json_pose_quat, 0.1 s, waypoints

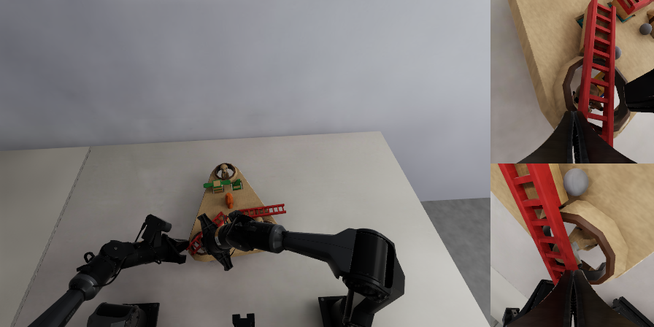R 183 93 155, 24 52 -82, -75 -44 -50, 0. L 189 158 142, 40 -60 -70, -53 -77 36, 0. Camera -96 -35 887, 62 0 -79, -3 -100 -3
{"right": {"position": [0.183, 0.093, 0.155], "rotation": [0.300, -0.848, 0.437, 0.011], "gripper": 0.000}, "left": {"position": [0.189, 0.158, 0.142], "rotation": [0.267, 0.897, -0.208, 0.285], "gripper": 0.000}}

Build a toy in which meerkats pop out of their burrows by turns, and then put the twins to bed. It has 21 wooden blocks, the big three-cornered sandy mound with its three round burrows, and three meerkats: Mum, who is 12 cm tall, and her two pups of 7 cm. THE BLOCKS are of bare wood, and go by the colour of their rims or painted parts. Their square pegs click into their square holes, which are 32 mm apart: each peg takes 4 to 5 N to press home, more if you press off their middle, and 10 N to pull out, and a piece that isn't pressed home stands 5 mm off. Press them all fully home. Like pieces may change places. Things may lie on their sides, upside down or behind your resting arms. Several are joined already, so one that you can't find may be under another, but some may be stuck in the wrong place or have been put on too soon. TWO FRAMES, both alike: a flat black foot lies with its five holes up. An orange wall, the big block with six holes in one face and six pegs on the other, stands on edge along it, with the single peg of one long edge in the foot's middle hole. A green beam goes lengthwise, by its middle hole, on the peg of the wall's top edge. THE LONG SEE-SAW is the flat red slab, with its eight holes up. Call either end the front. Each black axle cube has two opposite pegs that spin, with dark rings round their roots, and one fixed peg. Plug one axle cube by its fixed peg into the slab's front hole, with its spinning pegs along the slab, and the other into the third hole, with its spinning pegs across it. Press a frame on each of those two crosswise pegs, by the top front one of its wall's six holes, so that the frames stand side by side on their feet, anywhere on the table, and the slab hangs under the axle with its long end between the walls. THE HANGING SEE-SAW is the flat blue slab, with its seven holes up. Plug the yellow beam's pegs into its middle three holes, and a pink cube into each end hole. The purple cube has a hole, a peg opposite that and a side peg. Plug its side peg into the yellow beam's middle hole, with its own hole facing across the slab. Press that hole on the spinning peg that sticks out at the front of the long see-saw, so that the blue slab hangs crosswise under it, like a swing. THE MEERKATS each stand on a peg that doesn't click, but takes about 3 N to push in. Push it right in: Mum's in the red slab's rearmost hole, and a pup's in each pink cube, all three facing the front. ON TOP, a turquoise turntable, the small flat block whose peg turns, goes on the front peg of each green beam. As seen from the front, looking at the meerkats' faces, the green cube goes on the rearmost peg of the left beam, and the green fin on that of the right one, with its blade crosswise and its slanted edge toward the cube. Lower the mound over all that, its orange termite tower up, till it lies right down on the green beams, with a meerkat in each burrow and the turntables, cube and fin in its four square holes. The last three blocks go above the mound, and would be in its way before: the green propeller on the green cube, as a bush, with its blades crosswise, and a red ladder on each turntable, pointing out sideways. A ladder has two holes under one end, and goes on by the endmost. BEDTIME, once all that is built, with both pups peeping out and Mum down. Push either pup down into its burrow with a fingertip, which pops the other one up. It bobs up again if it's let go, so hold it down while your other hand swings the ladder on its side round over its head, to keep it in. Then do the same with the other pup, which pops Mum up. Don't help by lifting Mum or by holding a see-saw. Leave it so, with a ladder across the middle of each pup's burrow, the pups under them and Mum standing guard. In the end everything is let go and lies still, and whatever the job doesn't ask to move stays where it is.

{"right": {"position": [0.181, 0.089, 0.161], "rotation": [0.299, -0.848, 0.438, 0.015]}, "left": {"position": [0.180, 0.153, 0.140], "rotation": [0.263, 0.900, -0.203, 0.283]}}
